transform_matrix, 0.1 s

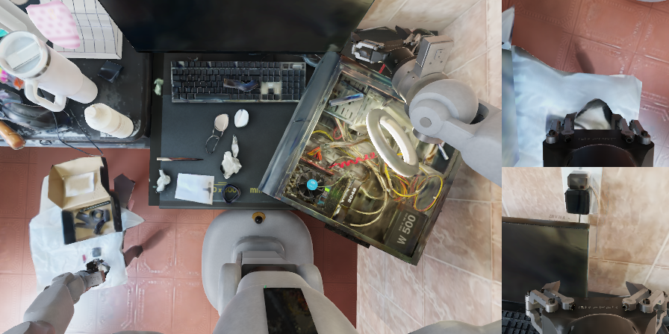R 657 -221 312, 80 12 -59, 16 -99 1, 102. L -64 645 -285, -4 5 -100, -96 -26 2, 51. Camera 295 74 971, 5 -2 -100, 2 -100 2
right matrix: 0.585 0.155 0.796 0.657 0.102 -0.988 0.118 -0.221 0.804 0.012 -0.594 0.312; gripper: 0.102
left matrix: 0.263 -0.964 -0.037 -0.064 -0.963 -0.265 0.053 0.645 -0.061 0.022 -0.998 -0.285; gripper: 0.051

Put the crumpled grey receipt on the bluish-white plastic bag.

left matrix: 0.264 -0.964 -0.039 -0.066 -0.963 -0.266 0.048 0.643 -0.057 0.025 -0.998 -0.292; gripper: 0.012
